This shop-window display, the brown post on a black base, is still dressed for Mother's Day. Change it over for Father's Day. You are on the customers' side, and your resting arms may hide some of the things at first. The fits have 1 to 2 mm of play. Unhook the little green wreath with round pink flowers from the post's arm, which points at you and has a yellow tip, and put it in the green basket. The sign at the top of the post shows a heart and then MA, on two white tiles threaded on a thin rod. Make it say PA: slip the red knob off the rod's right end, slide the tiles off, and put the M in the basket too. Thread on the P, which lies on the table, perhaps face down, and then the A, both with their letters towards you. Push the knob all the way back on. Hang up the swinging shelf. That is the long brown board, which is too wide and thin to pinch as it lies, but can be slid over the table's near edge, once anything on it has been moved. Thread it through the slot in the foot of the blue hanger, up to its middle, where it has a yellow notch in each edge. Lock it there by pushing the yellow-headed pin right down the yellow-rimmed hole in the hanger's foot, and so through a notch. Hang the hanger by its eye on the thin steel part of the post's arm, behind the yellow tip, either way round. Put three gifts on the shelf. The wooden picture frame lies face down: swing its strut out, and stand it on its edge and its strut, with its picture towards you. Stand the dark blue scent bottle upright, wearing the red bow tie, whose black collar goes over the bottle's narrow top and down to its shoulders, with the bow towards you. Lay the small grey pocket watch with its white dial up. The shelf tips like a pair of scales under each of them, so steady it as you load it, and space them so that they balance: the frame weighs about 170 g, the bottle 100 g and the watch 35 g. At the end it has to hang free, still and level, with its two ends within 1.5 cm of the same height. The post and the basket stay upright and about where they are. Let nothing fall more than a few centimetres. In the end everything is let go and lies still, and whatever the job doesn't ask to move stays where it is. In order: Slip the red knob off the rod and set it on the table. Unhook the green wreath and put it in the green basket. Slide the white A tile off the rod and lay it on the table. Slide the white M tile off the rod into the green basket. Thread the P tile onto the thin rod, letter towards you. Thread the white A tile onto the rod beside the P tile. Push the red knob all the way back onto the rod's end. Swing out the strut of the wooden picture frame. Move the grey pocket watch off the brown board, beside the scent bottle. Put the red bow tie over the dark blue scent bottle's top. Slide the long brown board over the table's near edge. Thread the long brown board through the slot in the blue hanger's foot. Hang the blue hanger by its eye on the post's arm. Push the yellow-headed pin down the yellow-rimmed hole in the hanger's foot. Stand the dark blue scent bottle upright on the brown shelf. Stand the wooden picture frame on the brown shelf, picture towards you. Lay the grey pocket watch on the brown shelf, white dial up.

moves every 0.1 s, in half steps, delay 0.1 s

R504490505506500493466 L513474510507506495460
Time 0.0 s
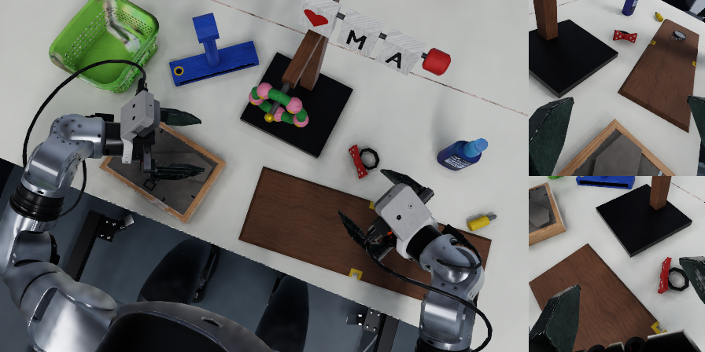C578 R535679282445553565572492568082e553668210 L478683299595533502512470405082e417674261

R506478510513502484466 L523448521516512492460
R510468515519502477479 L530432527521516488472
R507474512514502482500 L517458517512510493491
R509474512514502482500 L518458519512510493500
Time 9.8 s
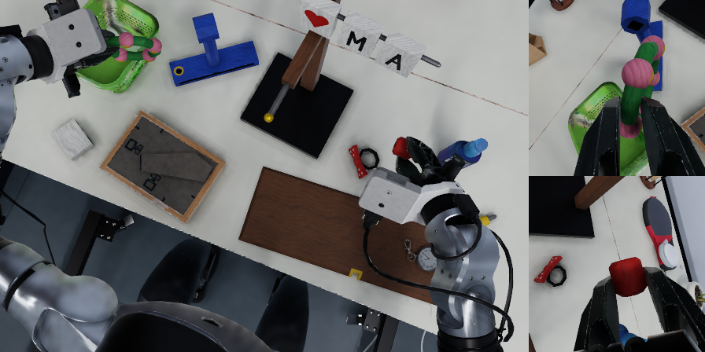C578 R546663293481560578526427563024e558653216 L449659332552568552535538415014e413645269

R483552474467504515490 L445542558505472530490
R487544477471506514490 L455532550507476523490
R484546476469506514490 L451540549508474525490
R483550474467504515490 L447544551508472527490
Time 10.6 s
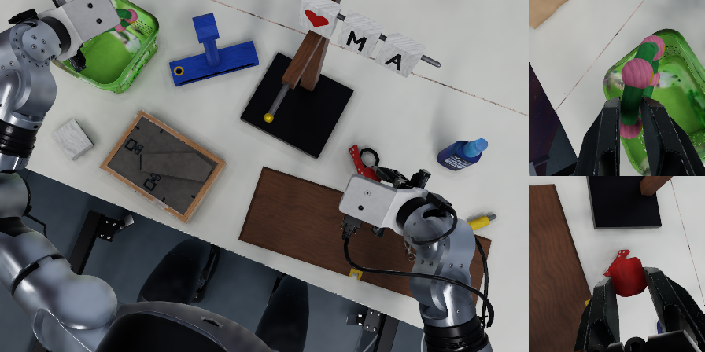C578 R537679286470578554534455583024e558655218 L438674348519572566542555428014e418650275

R486544475469506514490 L466562522507488517490
R486544475468506512490 L477572511506492510490
R486546475469506514490 L485576506504496505490
R483554472465504514490 L490550508
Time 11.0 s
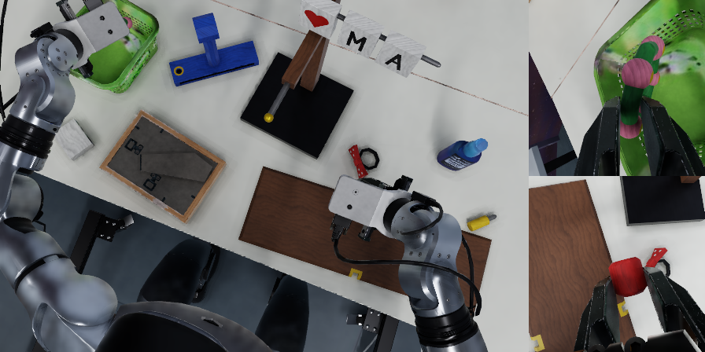C578 R533686282463584540536473589024e557657220 L435688350510572568541560431014e420655275

R479560469461504515490 L490528506
R486546475468506512490 L491512504
R495542483478506509490 L493504503
R502540488484506504490 L492504501
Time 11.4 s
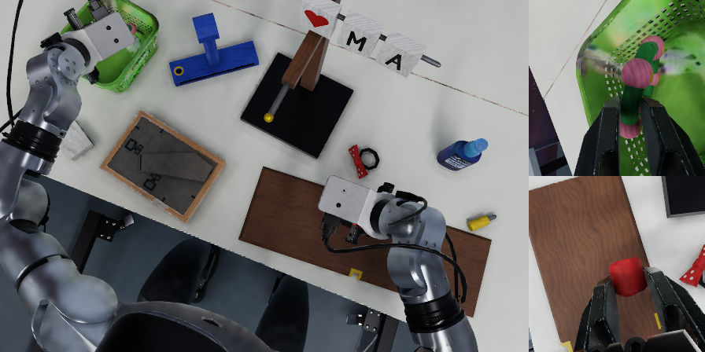C578 R528694279457586526536491593024e555660222 L434691351510571570541561432014e420658275

R503542490486506503490 L491504499
R505538491490506502490 L491504499
R509532494494506500490 L491502499
R509526494493506498490 L491502499
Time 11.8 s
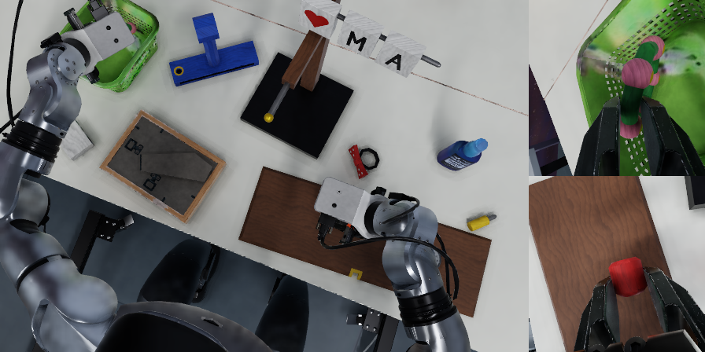C578 R527701277453586521536497593024e554663223 L434691351510570570541561433014e420658274

R509520496495506498490 L493504498
R512520497495506498490 L493502498
R512520497497506499490 L496502500
R512520497497506499490 L496502500
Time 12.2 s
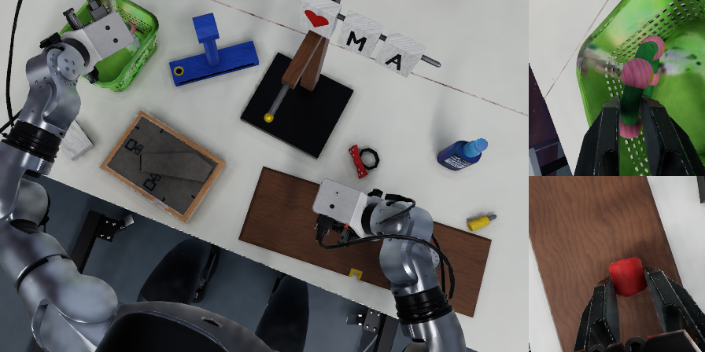C578 R526704277453586519537499593024e554664223 L434691351510570570542561433014e420658274

R512516497499504496490 L496502500
R513510499499504496490
R513506499497506497490
R513504499497506497490
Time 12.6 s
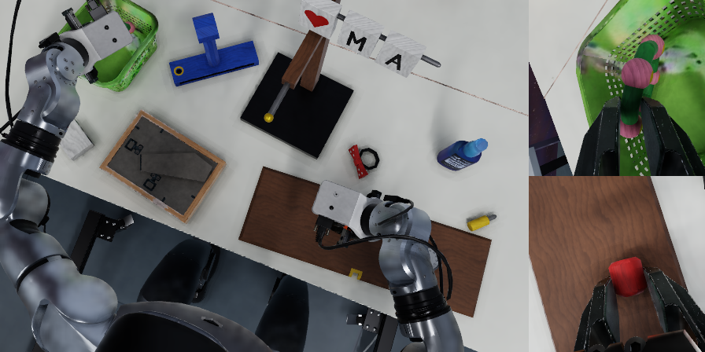C578 R526705277453586519536499593024e554665223 L434691351510570570542561433014e420658274

R510502498497506497490
R513502499499506496490
R508500499
R506500500
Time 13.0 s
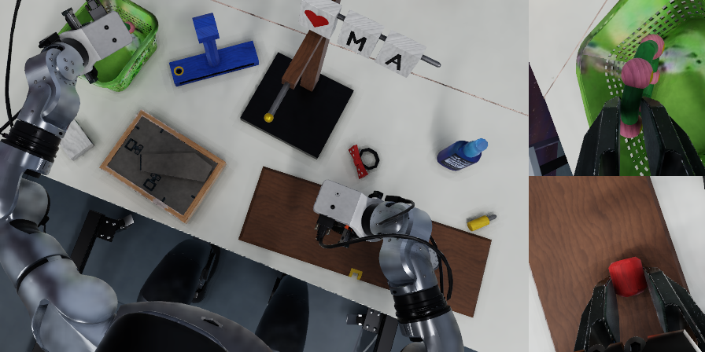C578 R527706277454587519538499593024e554665223 L433691351510571570542561433014e420658274

hold
hold
hold
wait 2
R500500500500500500524 L502500499500500500517
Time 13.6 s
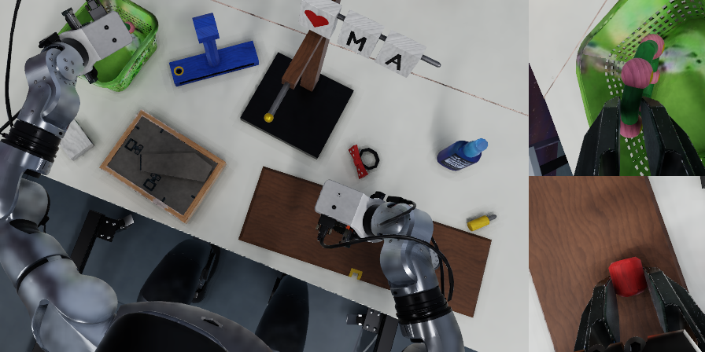C578 R528706277455587520539499592024e554665222 L433691351510571570542561433014e420658274

R500500500500500500524 L502500499500500500517
R500500500500500500516 L503498501500500500513
L507490506
L506490504
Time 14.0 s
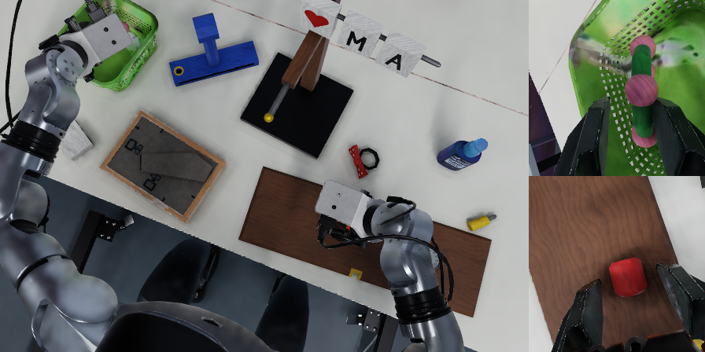C578 R528706277455587520539499592046e554664222 L433692350509572569542560432029e420658274

L505494502
L503496503
R513470495 L501470491
R528442489502500499500 L501446480
R527424502516500496532 L499428470
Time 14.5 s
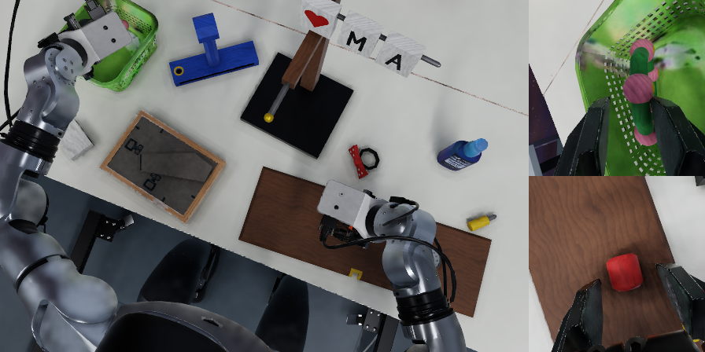C578 R531702276457588521540497592046e555663221 L433688349509571570541561433029e419656274

R512422521531500492532 L498428467
R502428533540500487520 L498454477
R503432535543500483500 L499480487
R503436535543500483500
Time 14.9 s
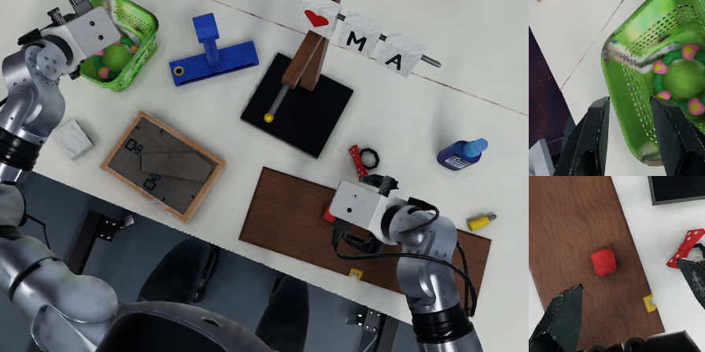C578 R533690280463585538538476589078e557658218 L433679345509571570541561432029e416652272

R509436535542502481500
R510436537544504481500 L496500500
R510436537544504481500 L496500500
R510436537544504481500 L496500500
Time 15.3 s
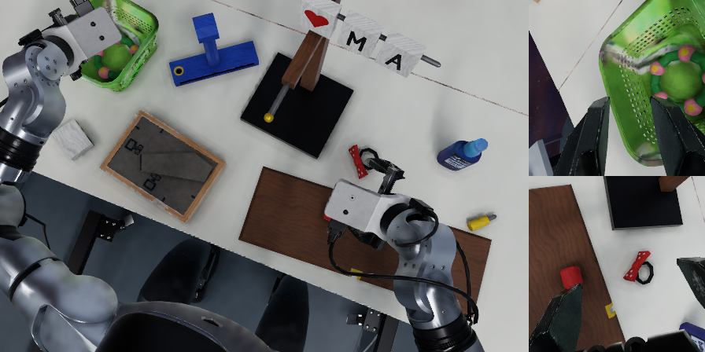C578 R534679286473576559535450580078e557656217 L433679345510571570541561432029e416652272

R512436536544504481500
R512434536543504479500
R512434536543502479500
R512434536543502479500
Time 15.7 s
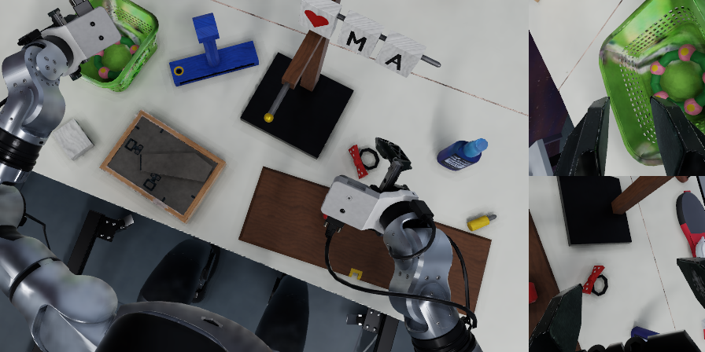C578 R536668292482561577529428564078e558655217 L433679345510571570542561432029e416652272

R512434536544502481500
R512432536544502481500
R509432535544502481500
R511432534544504481500
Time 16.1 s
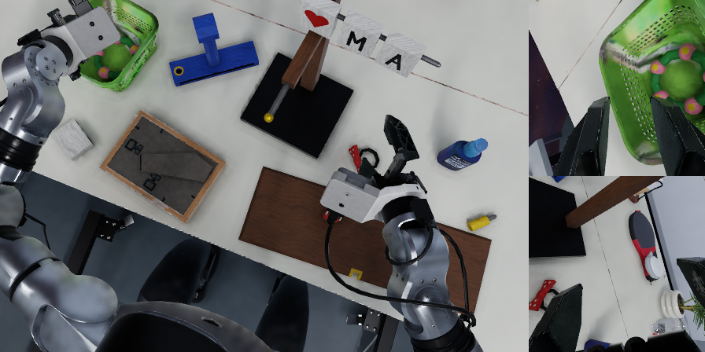C578 R537657298488541590519412543078e558655218 L433679345509571569542560432029e415652272

R514436535544504481500
R513442534539504480500
R512450530534504482500
R510460524527504487500
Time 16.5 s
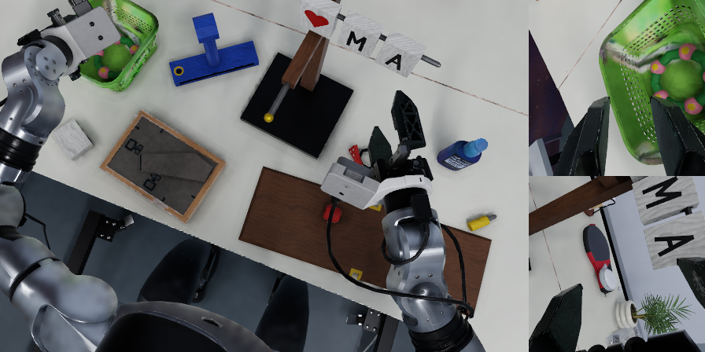C578 R538647303492521597511403522078e557656220 L433679345509571569542560432029e415652272

R508478514516502492500
R509482512512502493500
R507482512512502493500
R507480512513502495500
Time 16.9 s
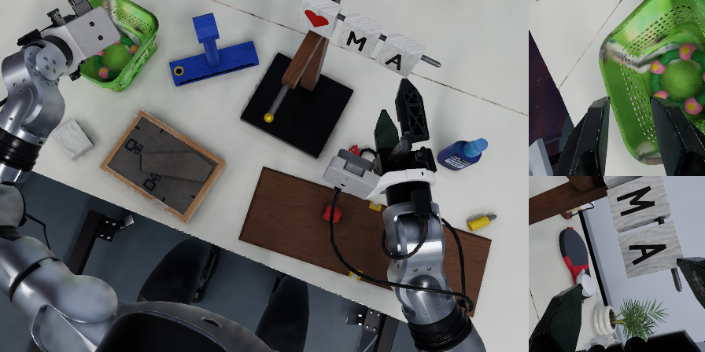C578 R539642305494510599505401510078e557656222 L433679345509571569542560432029e415652272

R504482511513502495500
R506484510511502496500
R504484511511502496500
R506484510511502496500
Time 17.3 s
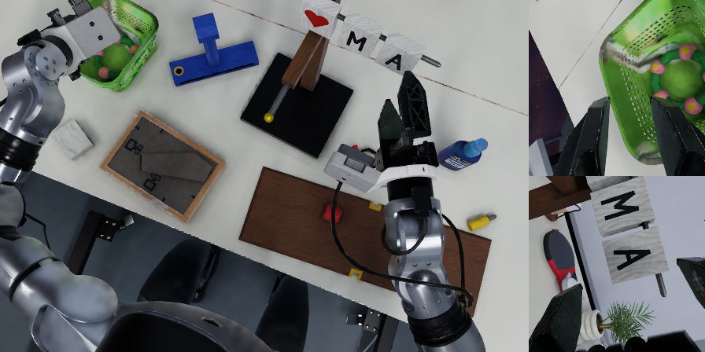C578 R539639307495503600502400503078e557656223 L433679345509571569542560432029e415652272

R504488509509502496500
R504494505
R503498503
R503498503
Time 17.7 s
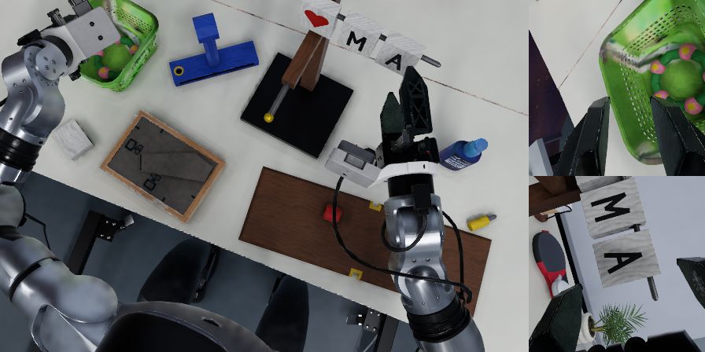C578 R540638308495499600501400499078e556657224 L433679345509571569542560432029e415652272

R503500503
R503500503
hold
hold
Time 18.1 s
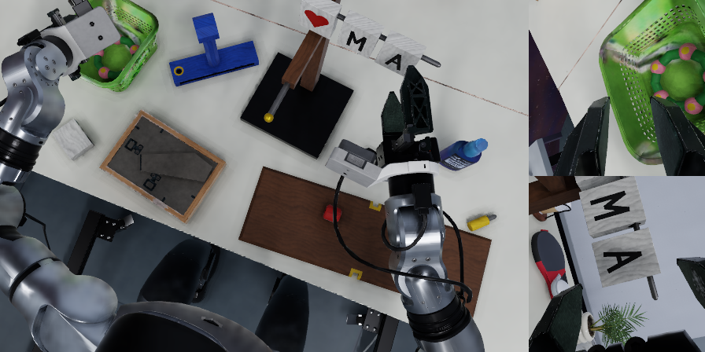C578 R540638308495499600500400499078e556657225 L433679345509571569542560432029e415652272

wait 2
R500500515
R498500527
R500502532497502499500
R502506527
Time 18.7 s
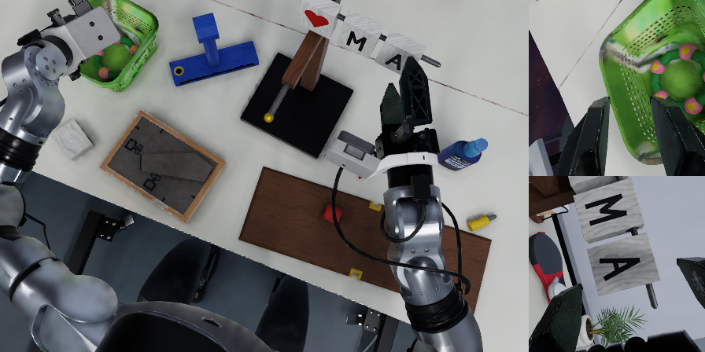C578 R539637312495498600501400498078e555657227 L433679345509571569542560432029e415652272

R502506521
R501506519
R498504518
R500504515
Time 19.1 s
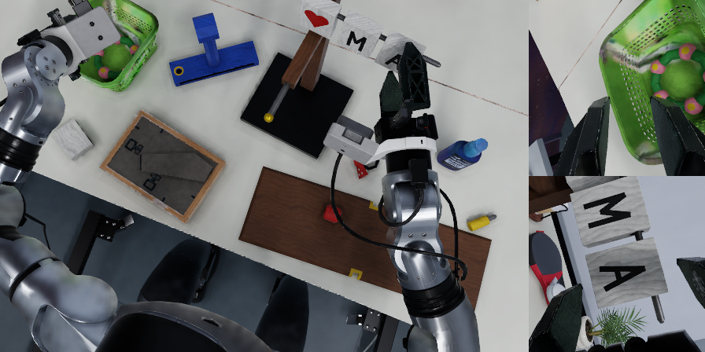C578 R540637315496499600500400499078e554656231 L433679345509571569542560432029e415652272

R499502513500502500492
R500500511500500500492
R498498507500500500484
R501500504500500500484
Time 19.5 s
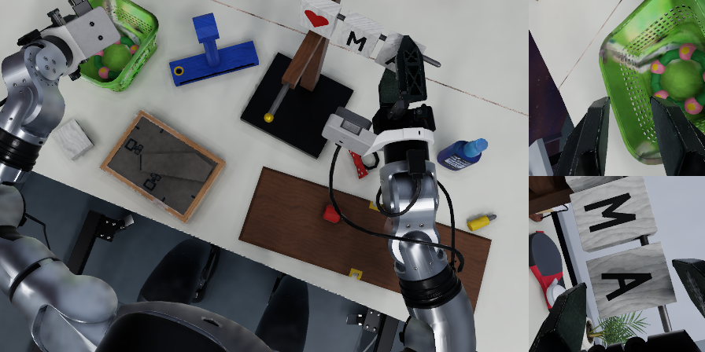C578 R540638317497500600500400500066e554656232 L433679345509571569542560432029e415652272

R498500501500500500484
R498498501500500500484
R498500501500500500484
R498500501498500501492
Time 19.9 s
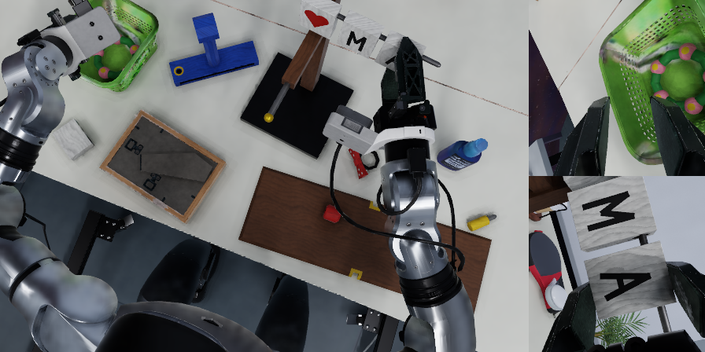C578 R540638317497499600500400499056e554656233 L433679345509571569542560432029e415652272

R500500500500500500492
R500502500500500500492
R500500500
R500500500
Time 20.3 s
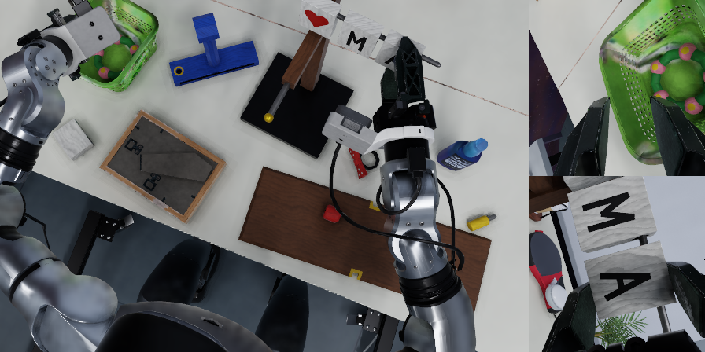C578 R539638317497499600500400499056e554656232 L433679345509571569542560432029e415652272

hold
R515500490
R531500481
R544500474
R546500475
R546500475
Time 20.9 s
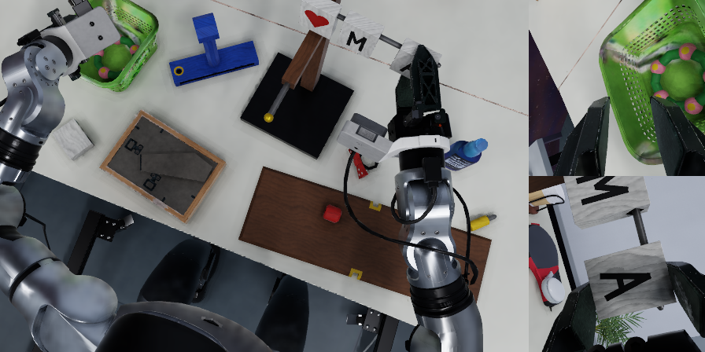C578 R546638314498499600499400499056e556655228 L433679345509571569542560432029e415652272

R548500475
R547500473
R550498474
R550498474
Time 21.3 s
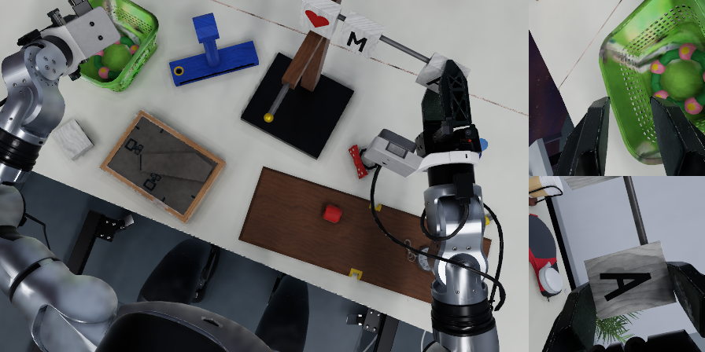C578 R554638310497499600498400499056e557654222 L433679345509571569542560432029e415652272

R550500474
R547492473
R545490474
R525512471487498510490
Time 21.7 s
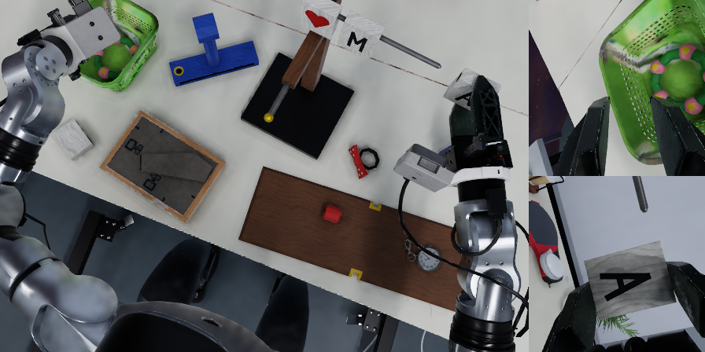C578 R561639306498501600499400501056e558652218 L433679345509571569542560432029e415652272

R502534467472496517490
R484546465463496521490
R477548468464494523490
R477548468464496523490
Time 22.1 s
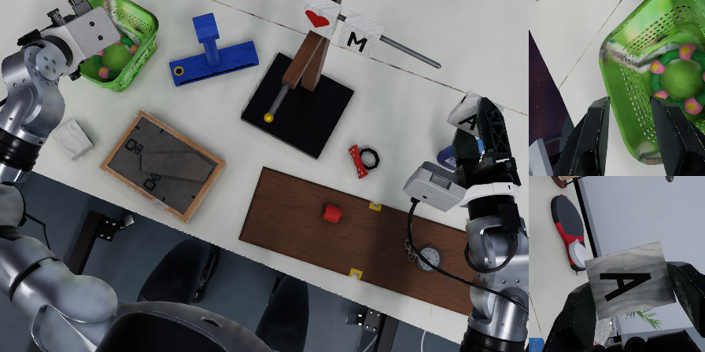C578 R562647300496520598508402521056e559650213 L433679345509571569542560432029e415652272

R479550468464496523490
R479550468461498522490
R481552467461498522490
R480554465461498522490
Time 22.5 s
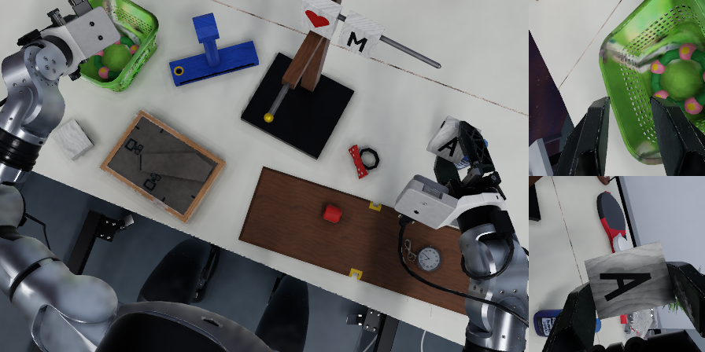C578 R559657294491541591518411542056e559648209 L433679345509571569542560432029e415652272

R480558465459498522490
R480558465459498522490
R480558465459498522490
R482558464459498522490
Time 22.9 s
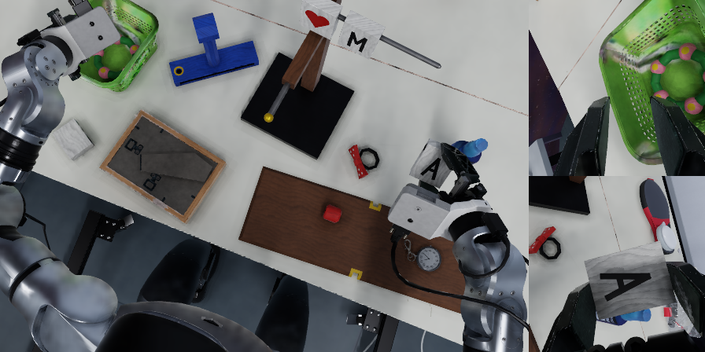C578 R556666289485558580526424560056e558647209 L433679345509571569542560432029e415652272

R482558464458498523490
R482558464458498523490
R484560464458500523490
R483560462459500522490
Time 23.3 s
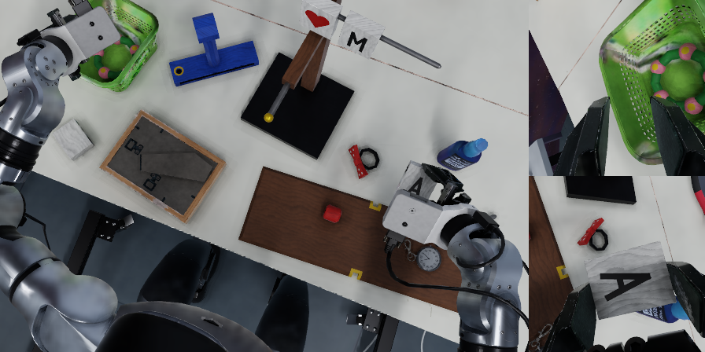C578 R553678283475575561533448579056e559648210 L433679345509571569542560432029e415652272

R484560464459500521490
R484558464459500521490
R484558464457500521490
R483560462458500523490
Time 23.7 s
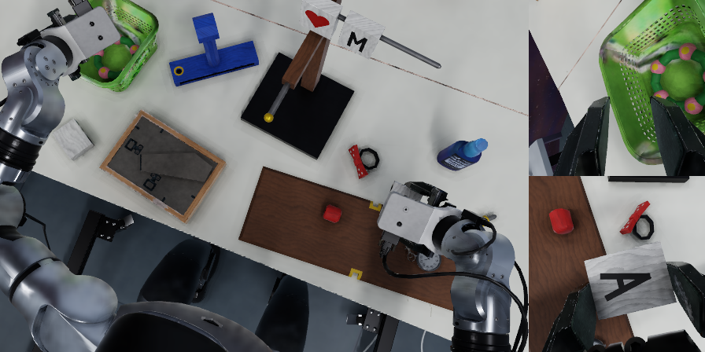C578 R549688277465585541537472589056e558651213 L433679345509571569542560432029e415652272

R483558462458500523490
R489538472472500515490
R495534481482500509490
R497534488490500506490
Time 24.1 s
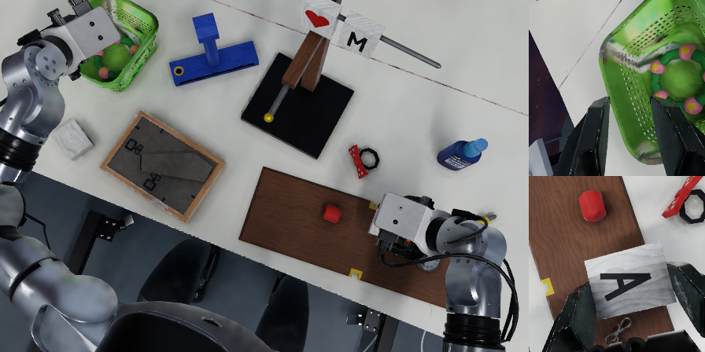C578 R547696272457587525538492592056e558655216 L433679345509571569542560432029e415652272

R496538491490500506490
R498534490491500504490
R501528491493500503490
R501524491
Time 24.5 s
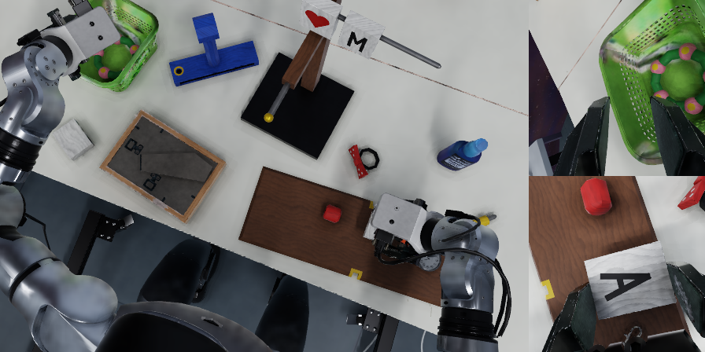C578 R546702272455587521538498592056e557657217 L433679345509571569542560432029e415652272

R502518493
R500516496e501494502
R501516497e501494504
R499518496
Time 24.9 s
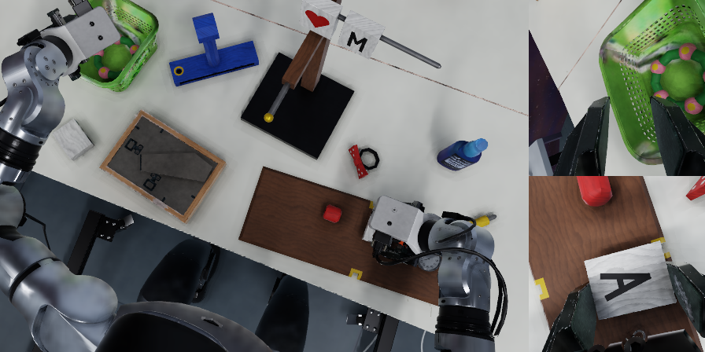C578 R547705271456588520538498593056e557658218 L433679345509571569542560432029e415652272

R497512497
R497506499
hold
hold
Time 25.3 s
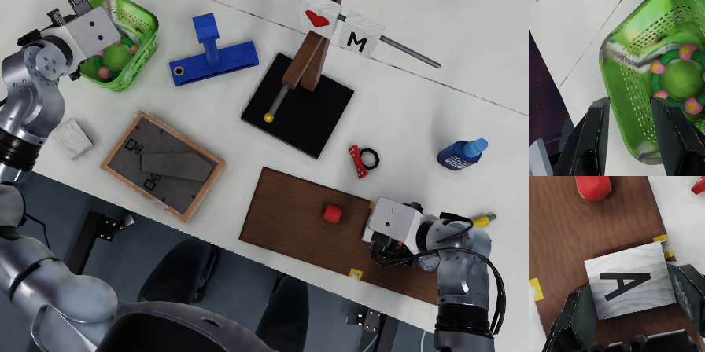C578 R547707271455587520538498593056e557658218 L433679345509571569542560432029e415652272

hold
hold
R497500499497500503519
R499500498497500503519
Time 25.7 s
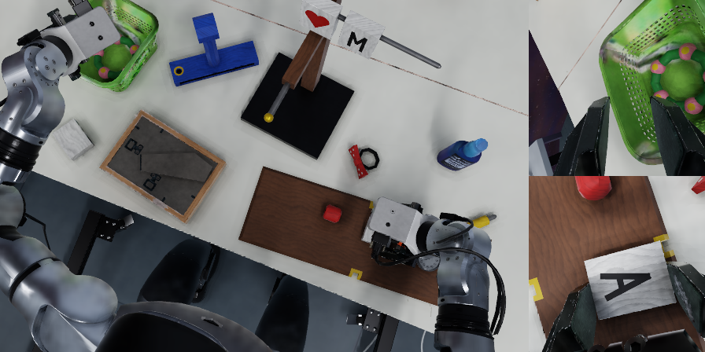C578 R547707271455587520538499592058e557658218 L433679345509571569542560432029e415652272

R499498498499500503514
hold
hold
hold
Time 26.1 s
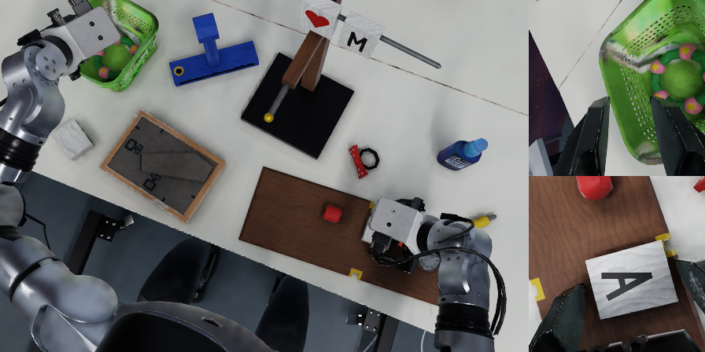C578 R547707271454587519538500592074e557658218 L433679345509571569542560432029e415652272

hold
R514468497
R529440491503500497500
R516424509518502491500
R492424529531504486500
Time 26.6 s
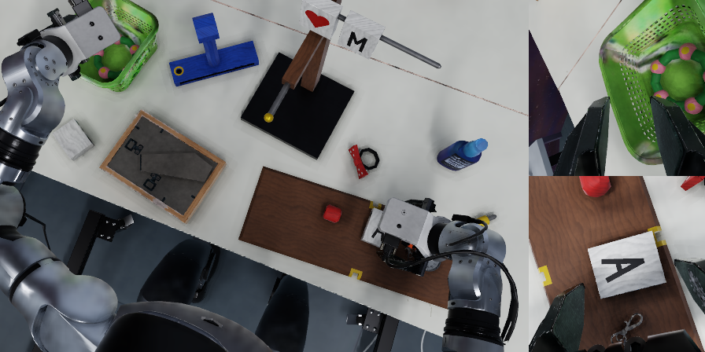C578 R550699270457587522539496592074e558654216 L433679345509571569542560432029e415652272

R474428544540504482500
R470430550542504481500
R471430552542504481500
R472430554541506479500
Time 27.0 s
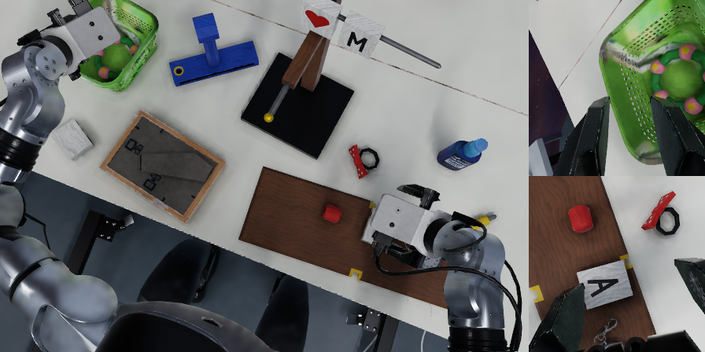C578 R546687277467584543538470588074e559648213 L433679345509571569542560432029e415652272

R475426557543506479500
R477426556544506476500
R481428557544508474500
R479428556544508474500
